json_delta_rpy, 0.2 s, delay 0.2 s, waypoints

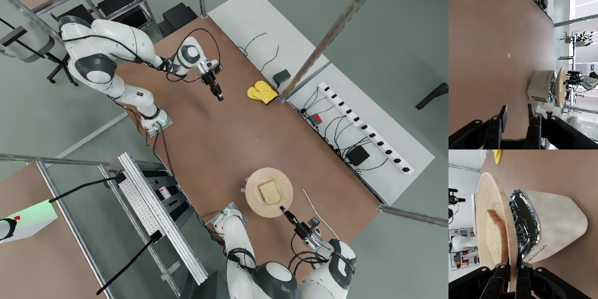R 309 -598 229, 0 86 -51, 0 -51 -86, 10. L 441 197 292, -1 -85 -52, -1 -52 85, 36. Camera 160 -191 1094, 11 13 -99, 79 -62 1

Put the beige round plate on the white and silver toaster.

{"right": {"position": {"x": 1.2, "y": 1.6, "z": -14.0}, "rotation": {"roll": 0.1, "pitch": 0.1, "yaw": -0.2}, "grip": 0.00}, "left": {"position": {"x": -0.6, "y": 0.7, "z": -1.0}, "rotation": {"roll": -0.1, "pitch": 0.2, "yaw": -0.4}}}
